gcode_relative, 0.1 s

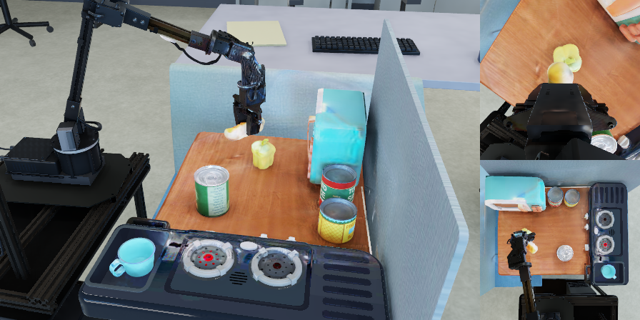R 358 81 110, 1 1 -100, 65 -76 0, 31. Camera 462 -796 598, -11 83 -55, 99 13 -1

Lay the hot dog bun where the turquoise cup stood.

G91 G1 X-1.2 Y11.3 Z-5.1 A0.2 B-0.4 C6.7 S24.6
